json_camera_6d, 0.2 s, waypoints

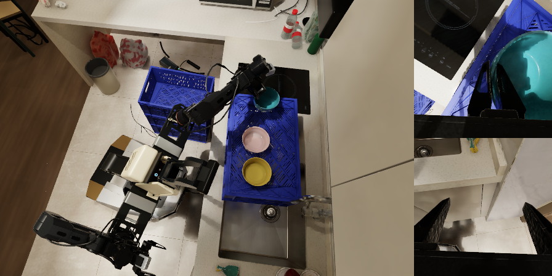R -195 488 932, 80 46 40, -33 88 -35, 95. L 247 -216 1055, 61 14 78, 39 80 -45, 6. Camera 1181, 0 -36 -93
{"right": {"position": [-0.195, 0.488, 0.932], "rotation": [0.508, -0.149, -0.848, -0.328, 0.877, -0.351], "gripper": 0.095}, "left": {"position": [0.247, -0.216, 1.055], "rotation": [0.684, -0.583, -0.437, 0.394, 0.801, -0.451], "gripper": 0.006}}

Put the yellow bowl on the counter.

{"right": {"position": [-0.195, 0.488, 0.932], "rotation": [0.508, -0.149, -0.848, -0.328, 0.877, -0.351], "gripper": 0.095}, "left": {"position": [0.290, -0.268, 1.087], "rotation": [0.652, -0.646, -0.398, 0.483, 0.758, -0.439], "gripper": 0.000}}
